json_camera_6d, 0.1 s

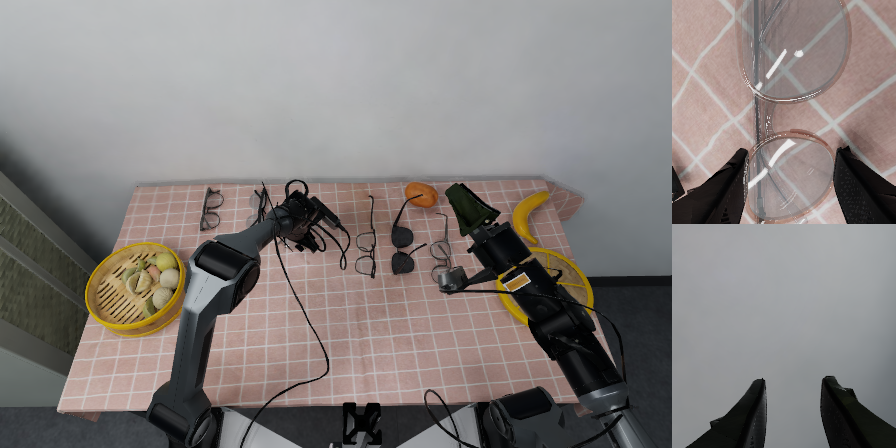R 181 -43 604, -53 -81 27, -49 3 -87, 30. L -111 36 1063, -16 31 94, 73 68 -10, 47. Camera 923, -1 -56 -83
{"right": {"position": [0.181, -0.043, 0.604], "rotation": [-0.692, 0.592, 0.412, -0.490, 0.034, -0.871], "gripper": 0.030}, "left": {"position": [-0.111, 0.036, 1.063], "rotation": [0.665, -0.667, 0.335, 0.729, 0.678, -0.098], "gripper": 0.047}}

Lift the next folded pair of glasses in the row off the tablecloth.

{"right": {"position": [0.179, -0.042, 0.606], "rotation": [-0.688, 0.600, 0.408, -0.484, 0.038, -0.874], "gripper": 0.030}, "left": {"position": [-0.114, 0.040, 1.060], "rotation": [0.688, -0.629, 0.363, 0.699, 0.709, -0.094], "gripper": 0.042}}
